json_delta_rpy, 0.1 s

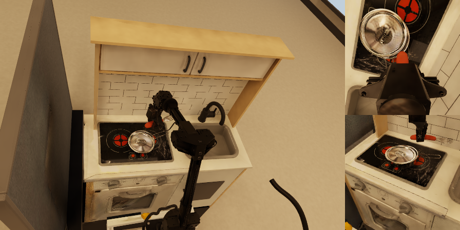R 381 9 88, 7 3 -100, 95 31 7, 22. Camera -193 255 847, 59 -32 -74, -22 -95 24

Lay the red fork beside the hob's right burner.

{"arm": {"position": {"x": -13.4, "y": -7.7, "z": -1.0}, "rotation": {"roll": 0.4, "pitch": -0.3, "yaw": 3.4}, "grip": 0.21}}
